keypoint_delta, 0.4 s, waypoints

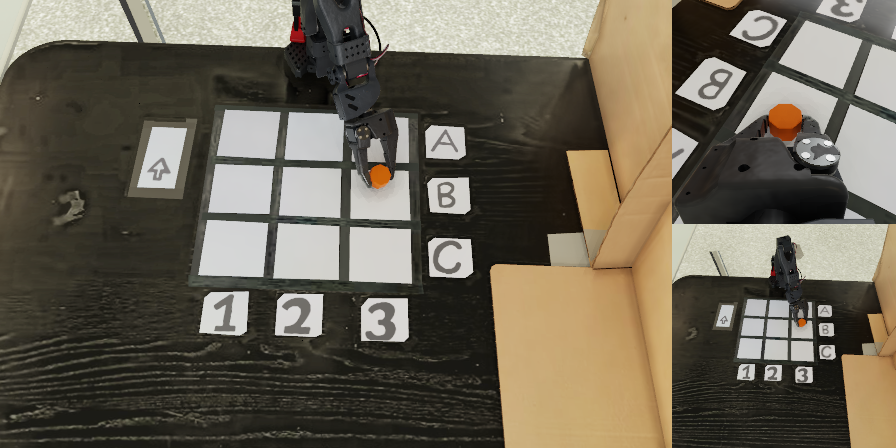R 88 779 558, 31 70 -64, -90 1 -43, 28. Camera 803, 3 85 52, 100 -3 0

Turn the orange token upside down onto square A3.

R526463470452560584477560592
